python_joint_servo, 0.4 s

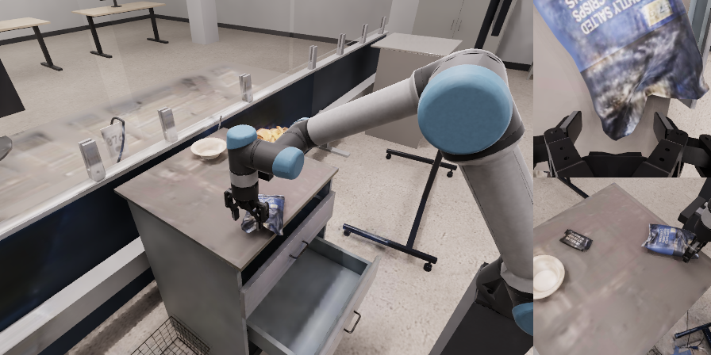R joints -174 -54 86 -123 -90 92, 663 210 854, 0 0 -100, -100 -8 0, 74. Camera 204 724 1511, 49 -65 -59, -81 -59 -2
arm.servo_j([-3.030, -0.934, 1.502, -2.138, -1.568, 1.600])
arm.gripper.move(0.074)

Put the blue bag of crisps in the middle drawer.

arm.servo_j([-3.030, -0.923, 1.507, -2.150, -1.568, 1.599])
